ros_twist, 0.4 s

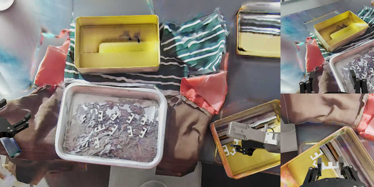R 252 -222 77, 6 40 -91, 99 -13 1, 34. L 265 422 276, 76 -33 -56, -39 -92 1, 71. Camera 186 86 1000, 21 2 -98, 8 -100 0

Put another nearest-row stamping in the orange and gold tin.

right_twist: {linear: {x: -0.015, y: -0.047, z: -0.043}, angular: {x: 0.00, y: -0.01, z: 0.04}}
right_gripper: {position: 0.033}
left_twist: {linear: {x: 0.000, y: 0.000, z: 0.000}, angular: {x: 0.00, y: 0.00, z: 0.00}}
left_gripper: {position: 0.071}
